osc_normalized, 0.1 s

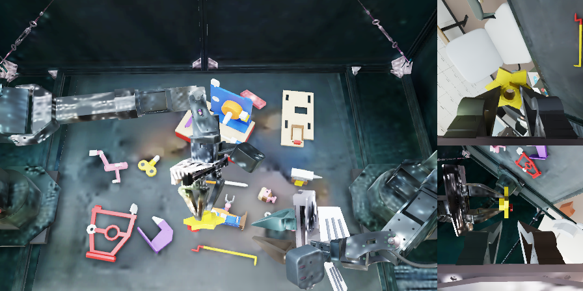R -143 -96 302, 22 88 -43, -80 -9 -60, 23. L -97 -1 268, -81 -6 -58, 54 -45 -71, 26. Camera -313 -21 961, 45 -1 -89, -1 -100 1

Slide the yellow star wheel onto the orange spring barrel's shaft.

[0.012, 0.026, -0.014, 0.000, 0.000, 0.000, 0.22, 0.000, 0.000, 0.000, 0.000, 0.000, 0.000, 1.00]
